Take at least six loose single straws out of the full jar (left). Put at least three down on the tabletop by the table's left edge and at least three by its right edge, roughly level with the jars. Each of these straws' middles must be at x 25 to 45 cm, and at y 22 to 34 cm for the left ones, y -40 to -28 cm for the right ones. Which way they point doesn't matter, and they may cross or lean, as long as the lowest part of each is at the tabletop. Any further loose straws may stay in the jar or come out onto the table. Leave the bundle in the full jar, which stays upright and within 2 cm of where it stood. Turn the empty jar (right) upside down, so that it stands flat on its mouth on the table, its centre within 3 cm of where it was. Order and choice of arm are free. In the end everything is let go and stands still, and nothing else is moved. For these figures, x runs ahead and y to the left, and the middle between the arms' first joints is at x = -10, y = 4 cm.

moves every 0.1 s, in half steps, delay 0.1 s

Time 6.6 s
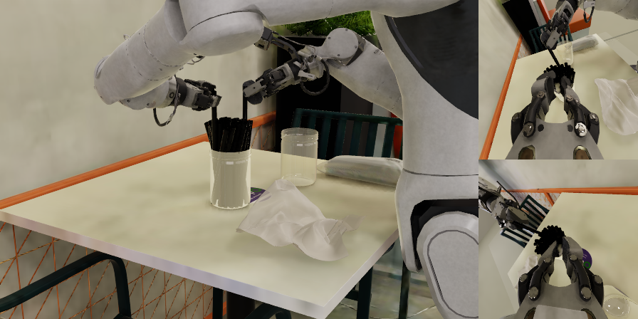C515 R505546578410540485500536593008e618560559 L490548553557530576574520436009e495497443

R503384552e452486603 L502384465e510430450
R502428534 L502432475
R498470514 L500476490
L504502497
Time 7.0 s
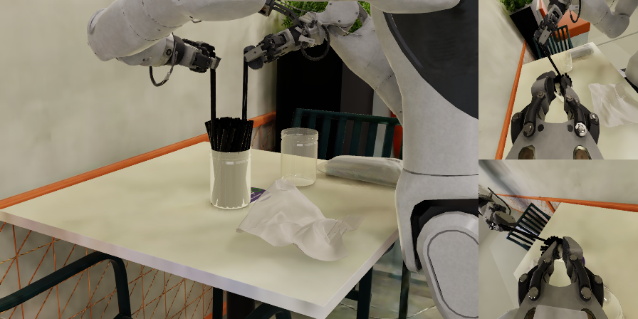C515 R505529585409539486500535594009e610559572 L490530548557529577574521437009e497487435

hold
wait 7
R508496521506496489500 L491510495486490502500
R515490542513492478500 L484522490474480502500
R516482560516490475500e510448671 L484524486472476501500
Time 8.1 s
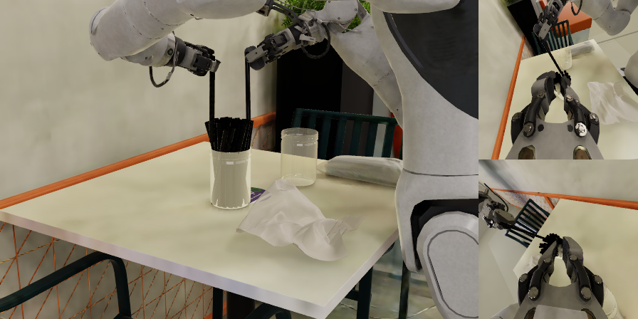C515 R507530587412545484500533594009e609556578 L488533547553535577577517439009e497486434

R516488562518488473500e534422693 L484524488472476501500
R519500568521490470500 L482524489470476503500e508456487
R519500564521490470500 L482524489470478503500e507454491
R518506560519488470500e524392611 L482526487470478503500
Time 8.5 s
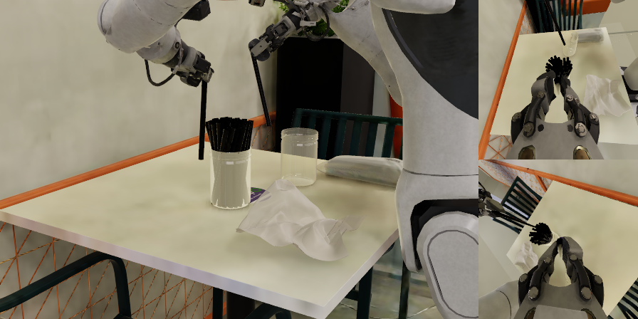C515 R511528598424562483497523597009e613543609 L484539543539552576587505452009e499480429

R519512564519488470500e524390593 L482526487470476503500
R521520565519490470500 L484528486470476503500
R521524563519490470500 L484528486470478503500
R522538557517490471500e509416541 L484532488472478503500
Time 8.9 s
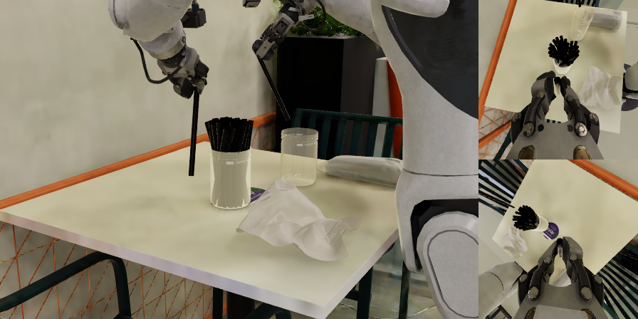C515 R515531610440579485491512599009e616523625 L479546539525569568595497468009e500474428

R522546557518490473500 L486534490472478503500
R514534538511494482500 L493524493482486501500
R513538528510494484500e500470510 L495522495486490500500
R515554532509492482500e499476508 L491530493482486501500
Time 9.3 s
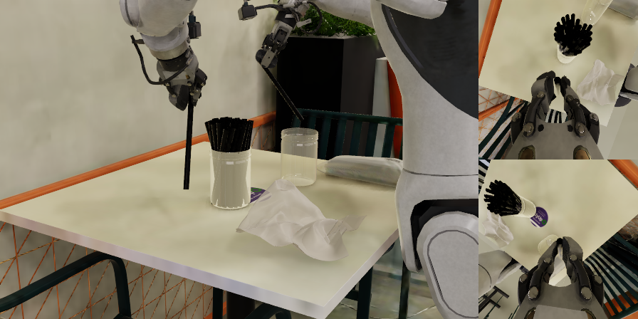C515 R519539619454588490486504599009e617512631 L476552536516580559598494482009e500471430

R516560536509494482500 L493530493480486501500
R515560528508496485500 L493532493480486501500
R514566522508494487500 L490538491480484501500
R513568518508494487500e498488502 L492540489480484501500
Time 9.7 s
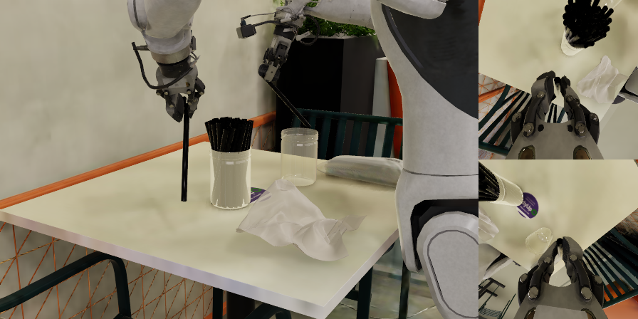C515 R522550626464593494482500598008e616509631 L474558533509587548600493494009e499470434

R513572518506494487500e497484505 L492546487480484501500
R516570526508494487500 L492552487478484500500
R516566524508496487500 L492550487480484499500
R511568516506496487500 L490552487480484501500e487520531
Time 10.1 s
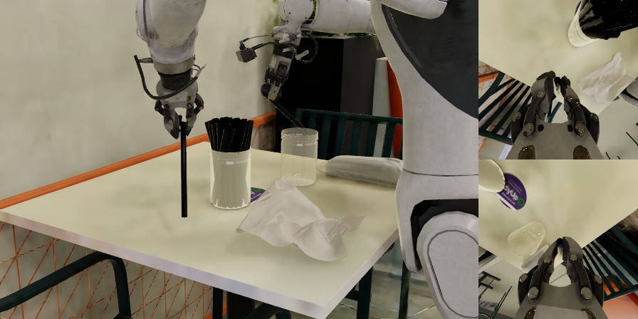C515 R525563631473596498478496598008e615508631 L472567529503593535600494507009e497470439

R509574515506494487500e483498497 L491560485478484502500e487526533
R510572514504496489500e484494499 L494558491480484499500
R508566511505496491500 L493560495482486501500
R501568508505496493500 L491568493482486501500
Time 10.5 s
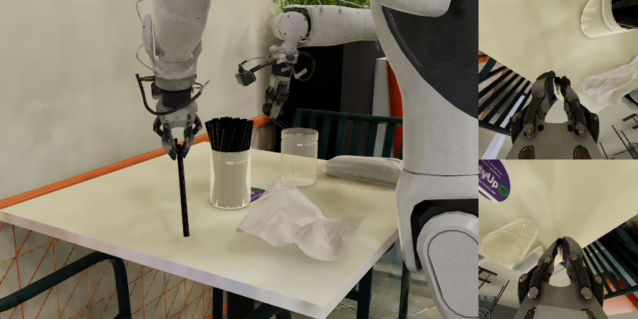C515 R527576634480598500475494597008e612509631 L471578525499598521598497519009e495474446

R501574504503496493500 L494578491482486499500
R498574500501498494500 L493578497486488500500
R495572497 L494578503490492500500
R493568493 L495574505492494499500e498554535
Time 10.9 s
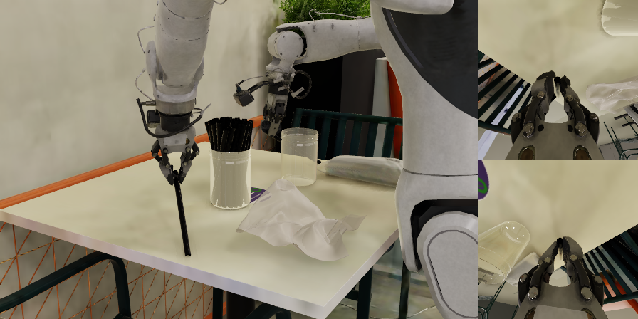C515 R526589636483598502474493596009e608513628 L469592524497599511596500528009e493480455

R499550494 L498554500494496501500e499544520
R499542494 L501542508
R495540495 L498538512
R497538494 L498538512
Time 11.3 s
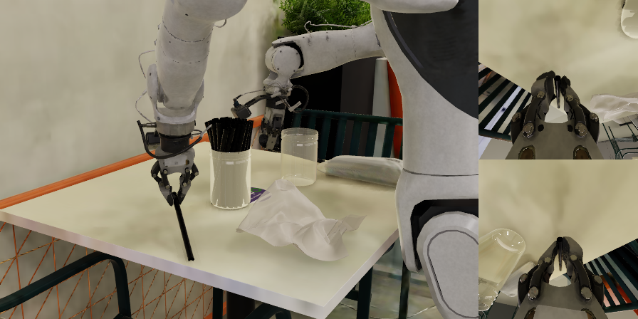C515 R524598636483599502474493596009e605516626 L468602524497600507595501530009e492487460

R499530494 L499530508
R499526494 L501524508
R499522494 L501520506
R499520494 L501518506
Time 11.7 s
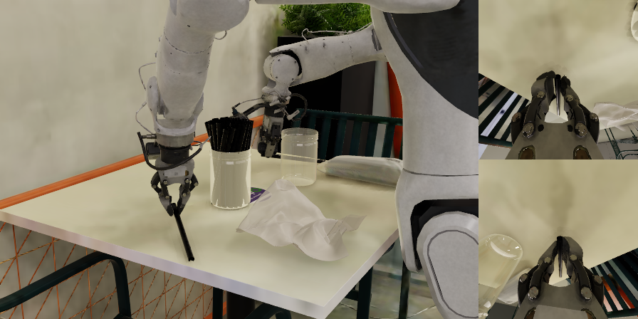C515 R524603635483599502474494596009e603518624 L468608525497600507595501530009e493491463

R499518496 L499516506
R499518494 L501516508
R499518494 L501516508
R499514494 L501512506
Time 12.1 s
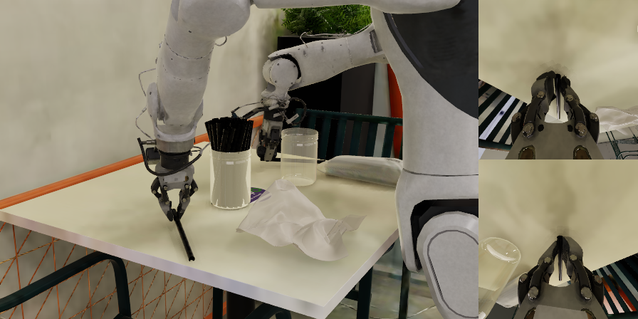C515 R523606635483599502474493596008e602519623 L468611526497600507595501530009e493493465

R501508496500498498514 L501506504502500500514
R501504496500498500506 L501502504502500500505
R499504496
R502504498
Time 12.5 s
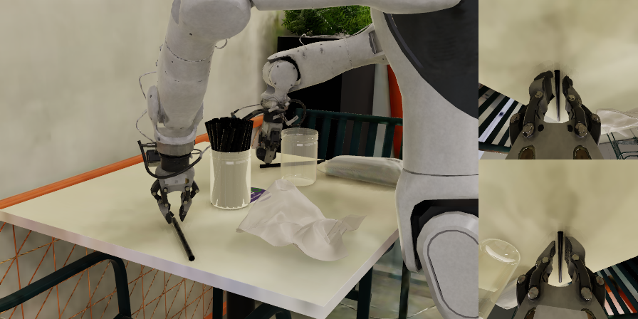C515 R523607635484599502473494596016e601519623 L468612527497600508595501530016e493494465

R502504498
R502504498
R502504498
R502504498
R502502498
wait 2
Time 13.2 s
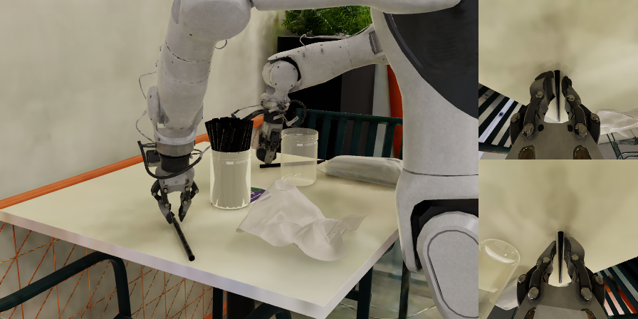C515 R523607635483599502473494596015e602519623 L468612527497600508595501530014e493493464

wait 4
R500482500498502502500 L500474502510506498500
R500462500495502507500 L500448502520514497500
R495436495490502514500 L496432501528516497500
R492422491487502518500 L499430504530518497500
R491422481485502523500 L503436506530518497500
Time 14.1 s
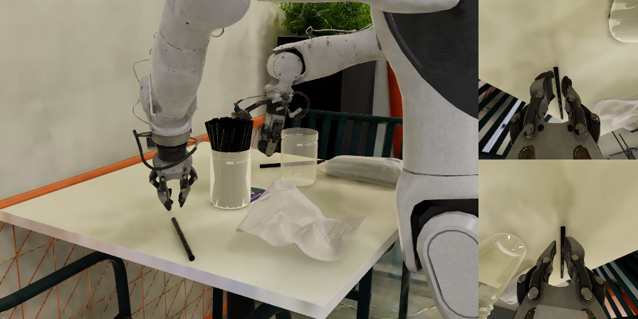C515 R524599634478598497474497597015e607517626 L468603528501597523598495520014e493489456

R491426473484502525500 L501440508532518497500
R494438463484502523500 L503448508532518495500e509502446
R495446458484502523500 L501454508530518497500e511508454
R494450454482502523500 L504460512530518497500
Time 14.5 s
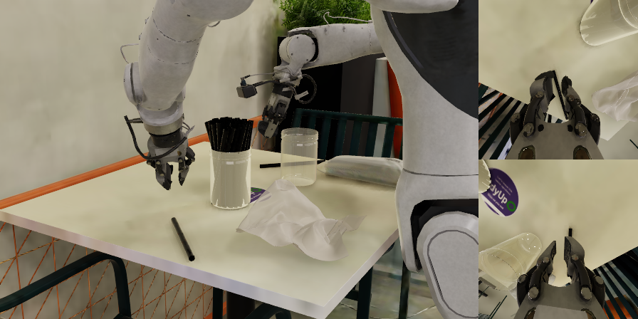C515 R522586627462592487476504597015e618514630 L468592532508590544599490504014e494486445

R494452454482502523500e547508502 L506464511530518495500
R494454452484502523500e544510499 L504468512530518495500
R494456448482502523500 L502472510530516497500
R493460446482502523500 L502472510530516497500
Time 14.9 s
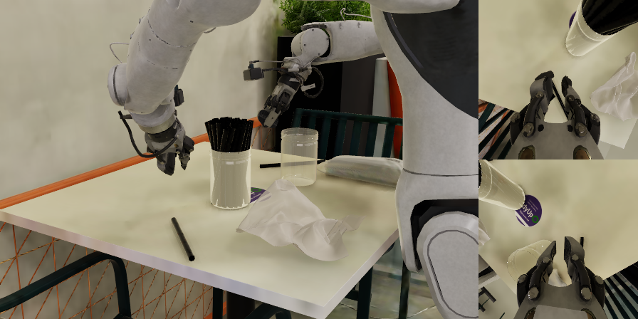C515 R521576618448582476476512596015e627515630 L471584536518577561598488486014e495488440

R495462446484502523500 L502472510530518495500
R496466440484502523500 L500472512530518495500
R494468436484502523500 L502474514528516497500
R495472432484502523500 L504474513528516497500
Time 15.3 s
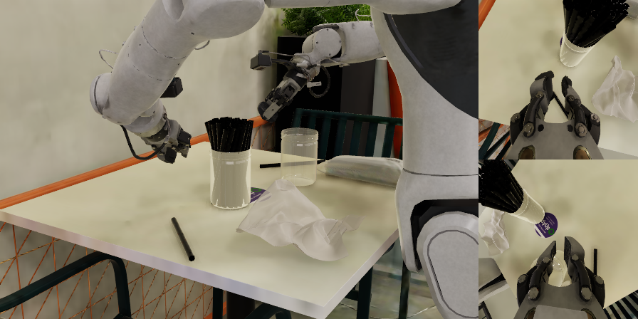C515 R519569606434568468475520595015e634515630 L472578540529562573595490470014e495492440

R494474428482502523500 L504472513530518495500
R499486456488500512500 L501486508518510497500
R499490460489500510500 L499490508514508498500
R493484459490502514500 L504482510518512499500
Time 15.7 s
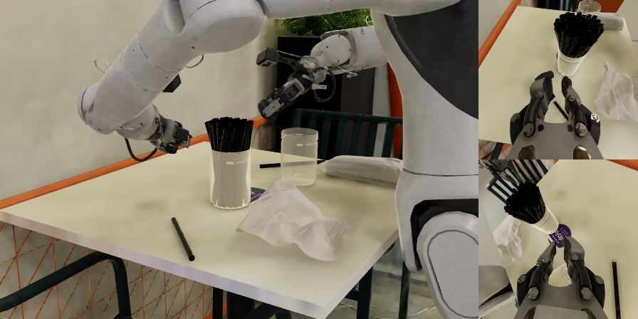C515 R518564595426556463473526593015e638516629 L473572543539548579591494459014e495497444

R496486452490500514500 L502482512518510497500e494504536
R498492474493500507500e507514493 L501492506510506498500e494494527
R499494480495500507500e507514493 L500500500504506501500
R496490478495502509500 L500494502508506501500
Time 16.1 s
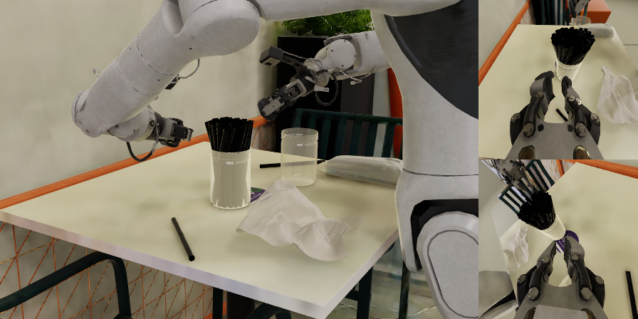C515 R517562588422548460471529591015e640518628 L474569545544538581588497453014e494498449

R498492474493500507500 L501494504508506501500
R496492478495500505500 L501496504506504499500
R497492482497500505500 L501496504506504499500e496494525
R497492482497500507500 L500498502506504499500e496494527
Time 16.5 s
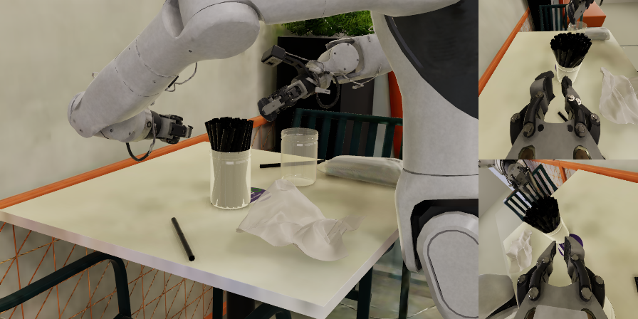C515 R517561584420543459471531591015e640519628 L474567546547533582587499450014e494499452

R497494484495500505500 L500500500504506501500
R497496484495500505500 L500498500504504501500
R496494488 L500500502
R499498492
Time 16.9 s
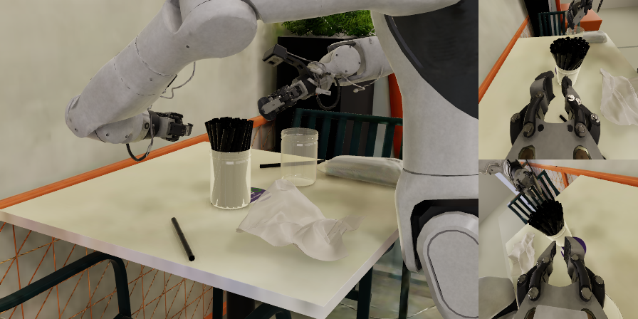C515 R517560582418539459470532590015e640520627 L474566547550530581585501448014e494499456

R499498496
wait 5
R489504494498496500500 L519504505508510509500
R478510489498492498500 L538508510513520516500
R468518489498490498500 L547510513515522518500
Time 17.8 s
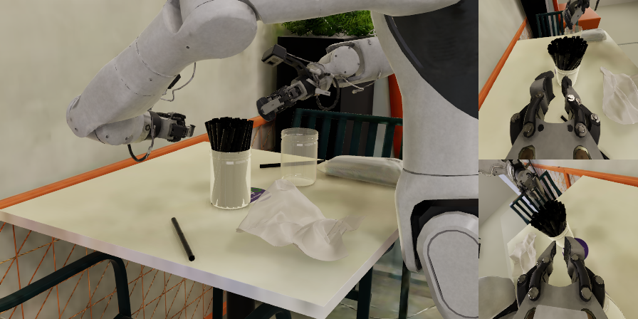C515 R516560580419539456468533589015e639521627 L477566547552530580582507443014e494500457

R461518486498488498500 L545510513515522518500
R454522481498486498500 L549510512515522518500
R454520481498488498500 L547510515513522518500
R468516489500494498500 L530506509510514511500
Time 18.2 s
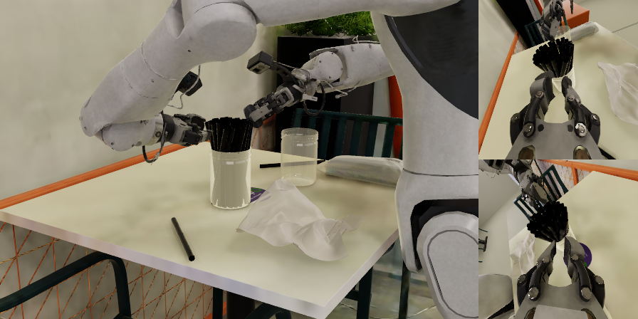C515 R508564576424539448460535585015e629526625 L486568550561529574570524433014e494501460

R478510491 L523504515505506505500
R484508490 L521506517503504504500
R486508490 L523502518
R489508494 L519502517e502510498
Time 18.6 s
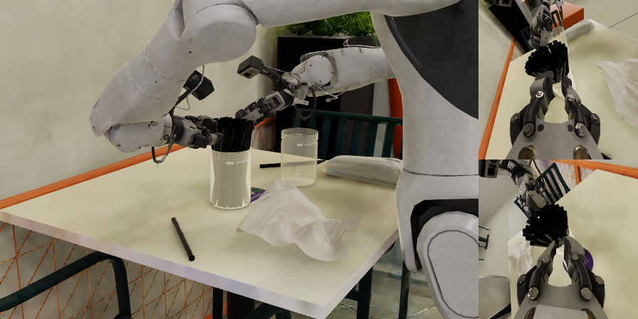C515 R504566574425539447459535584015e624529623 L491570553563530571565530430014e494501462

R489506496 L516502512502502502500e503512495
R491504497 L512500510
R491504497 L510500509502502502500
R491504497 L511502508
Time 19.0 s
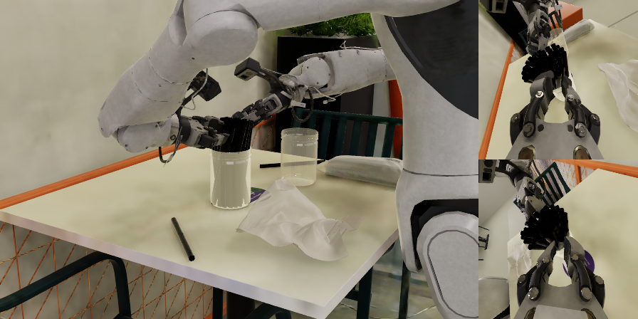C515 R503567572425539447459535584015e622530623 L494570555564530571563531429014e495503462

R491504497 L514502512
R494502499 L510500509
R496502501500498500495 L505498505502502500495
R498502502500498500495 L500498502502500500495
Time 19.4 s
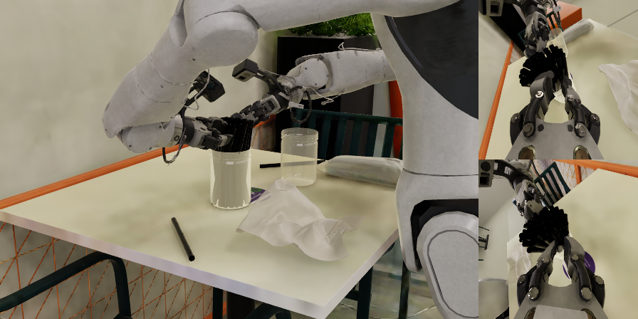C515 R501568571425539446458535584013e621530622 L496571556565530570563532429013e495503463

R499502504500500500493 L500498502502500500494
R500502502500500500495 L500498500500500500495
R500502502500500500495 L500498500500500500495
R500502502500500500495 L498498500500500500495
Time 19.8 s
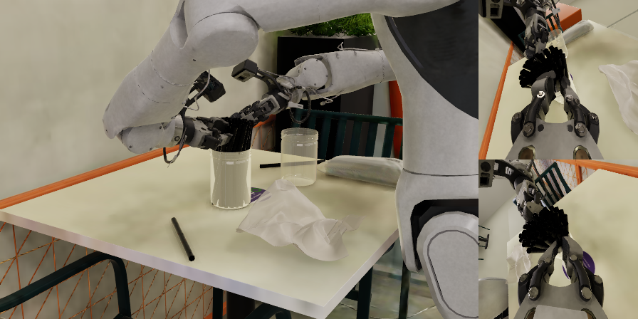C515 R501568571425539446458535584009e620530622 L496571557565529570562532429008e495503463

R500502502500500500495 L498498502500500500504
R500502502500500500504
hold
hold
hold
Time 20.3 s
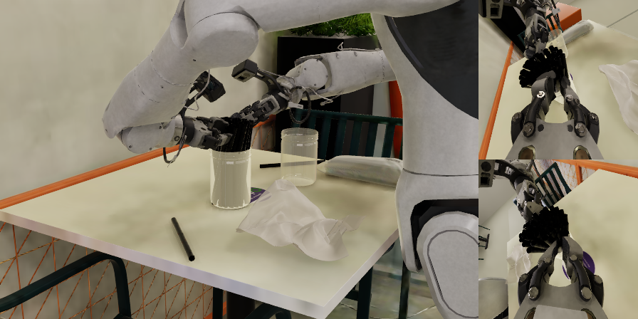C515 R501568572425539446458535583009e620530622 L496571557565529570562532429008e495503463

R496474513 L505470491
R492446524 L509444482
R484408537 L512410472
R481390542 L517394467
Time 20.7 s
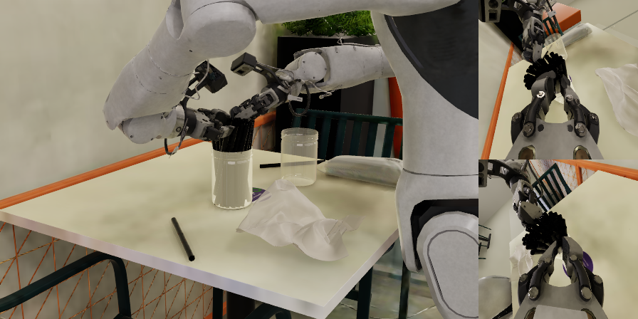C515 R501562574426540445458536583009e620528623 L497564554565530570562531428008e494498457

R477382546 L518384465
R479382546 L518386465e514448415
R479384546e481478507 L520386464e519454420
R479384546e477480506 L519386466
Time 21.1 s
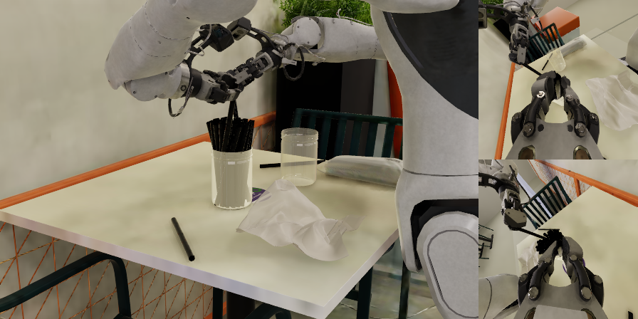C515 R498541582426540445458536583009e617521627 L501543547565530570563531428008e495487442

R486426527 L511430480
R492468511 L505472493
R498496500 L504498497
R500496498
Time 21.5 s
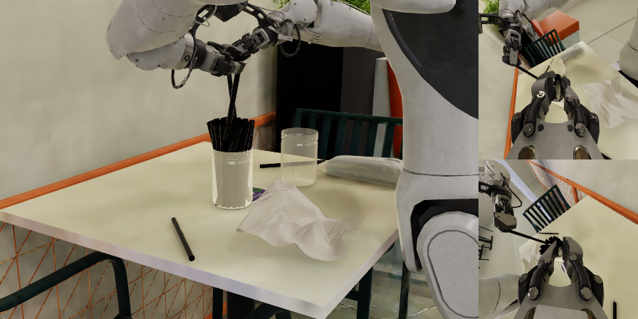C515 R495530587425539446458535584009e615519627 L503532544565529570562532429008e497482434

R500496498
R500496498
R500496498
R500496498
R500496498
R500496498
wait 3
R509498519507502491500 L486510498488488500500
R520498537514502484500 L471520499476476502500
R525494555519502483500 L467522495474474502500
R527498563521502480500 L467522495474476500500
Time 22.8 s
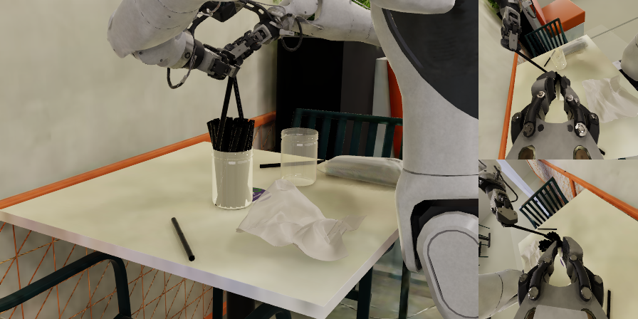C515 R498529591429548449461533586009e614516629 L498535543557538573570525433008e498480431

R527500566521502478500 L467522495472474501500e507468493
R527502566522502476500 L467522495472474501500e507464495
R527508564523502478500 L466522493472476503500
R527510564521502478500 L466524493472476503500
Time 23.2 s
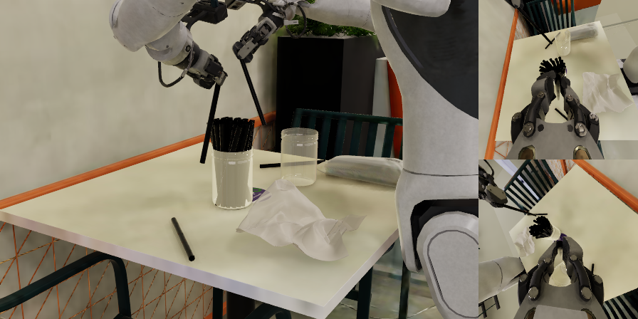C515 R504530603438566458466525590009e613510631 L491540541543553573582512444008e500475429

R529520562521502478500 L467524495472474503500
R527526563523502478500 L467526497472474503500
R528536558521502478500 L471528497472476503500
R528540556519502479500 L471528495472478503500
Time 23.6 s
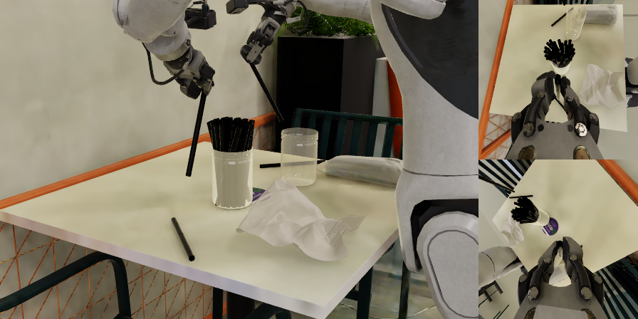C515 R510535615450581470470516594009e612505632 L483546539528568568592502460008e501470429

R518530538512502486500e503470506 L481518497482486501500
R518534534512500488500e505468507 L484520499484486501500
R526548544516500485500 L477530496480482501500
R523546543514502486500 L479526497482486503500
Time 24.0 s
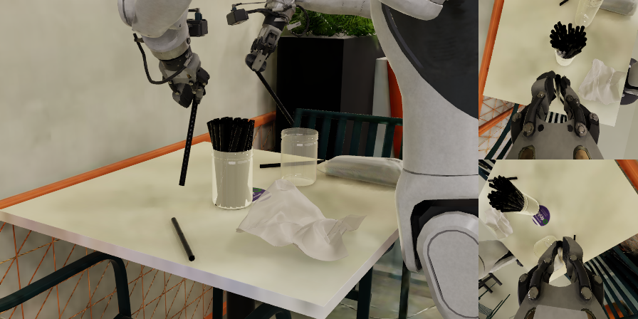C515 R514542623459588478471510595009e611501632 L478551537519577560596497472008e500467433

R520550533510502486500 L479528497482484501500
R519560531512502486500e500490502 L475534494478480502500
R518556525510502488500e502486502 L479530493482484501500
R521556529511500490500 L479532495482484501500
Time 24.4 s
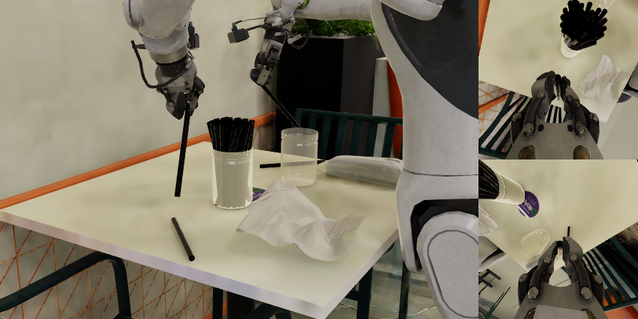C515 R518552629467593486473505596009e611500632 L474557535512585551599495485008e499465438

R519562531511500490500 L474544492478480502500
R520558525507502491500 L481540493482484501500
R518558521507502491500 L480544491482484501500
R518564525508500489500 L476554490478480502500
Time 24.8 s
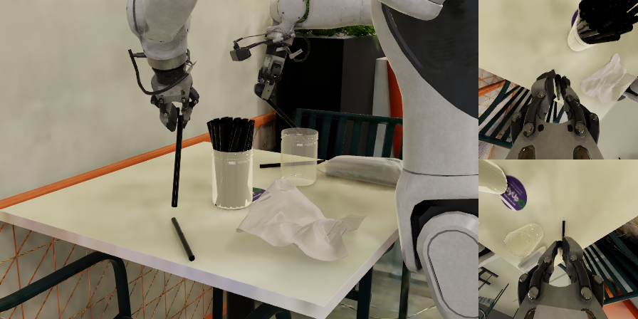C515 R521563634472596492473500596009e610501632 L470564533506591541600494498008e497464444

R517560519506500489500e489498498 L483550493480484501500
R515562518507502491500e489500498 L482552491480484501500
R514564524509502490500 L478558489478480502500
R513558520507500493500 L484554490482484499500e490530536
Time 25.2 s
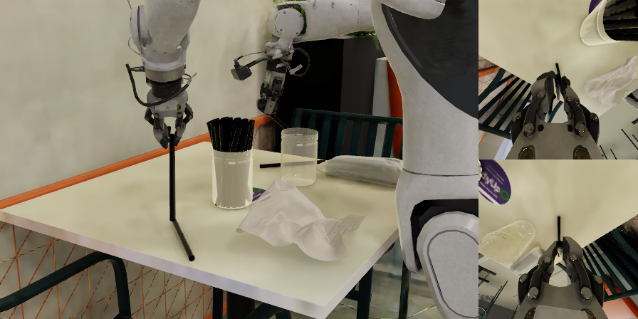C515 R523574638478598497474497596009e608502631 L466574530501596527599496512008e495466452

R510558513505500493500 L485558494484486501500e490538536
R506562511505500493500 L482566499484484501500
R505566507503500493500 L486572500482484499500
R501564504 L486572502486488500500
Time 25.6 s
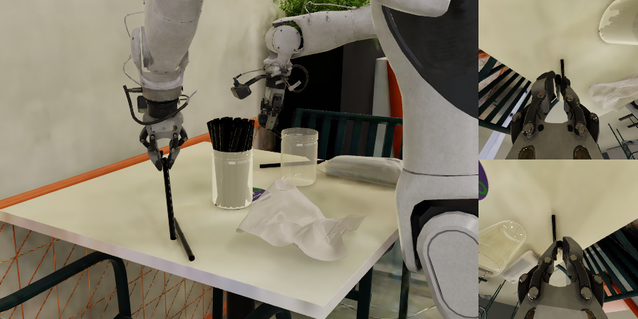C515 R524586641482598501473494596009e605505629 L463586528498599515597498524008e493473460

R498564502 L489574508492492501500
R500562502502500498500 L491572510494494501500
R502544502 L495552507494496501500
R502538500 L497544507e501544516
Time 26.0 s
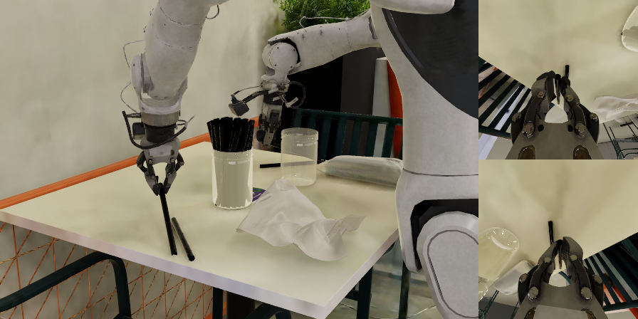C515 R523596641483599502473494596009e601510627 L461598529497600508596500530008e493481469

R498534500 L497540509e502542510
R500534500 L501540508
R500528500 L502532510
R502524500 L500526510
